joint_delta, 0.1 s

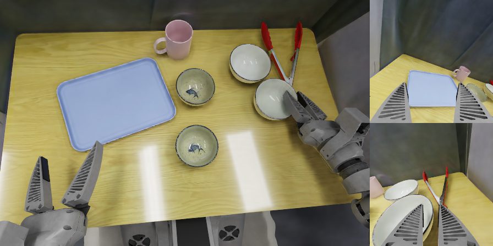R joints -100 -2 23 -133 19 -45 16, 509 -318 57, 89 11 -44, 1 -97 -22, 35. L joints 141 -17 -9 -168 -18 32 -11, 355 255 179, 93 -1 -37, 12 -94 32, 119. Camera 273 63 640, 28 -9 -96, -8 -99 7

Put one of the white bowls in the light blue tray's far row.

R500502493502494506492465 L500500500500500500500499
